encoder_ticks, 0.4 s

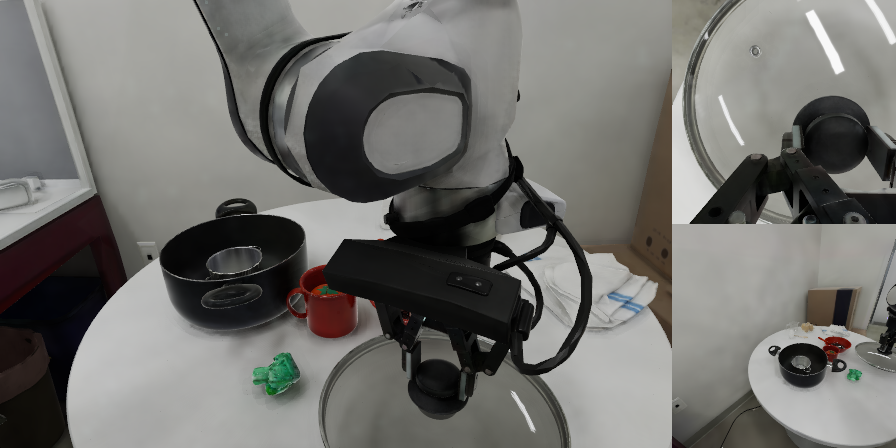R joints -30 27 0 -130 0 158 -27, 457 -267 106, 0 0 -100, 6 100 0, 45. Camera 133 -361 429, 77 48 -42, 50 -86 -6
1704,2356,2043,567,2052,3842,1738,45

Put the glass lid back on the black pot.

1774,2240,2047,526,2038,3769,1827,5
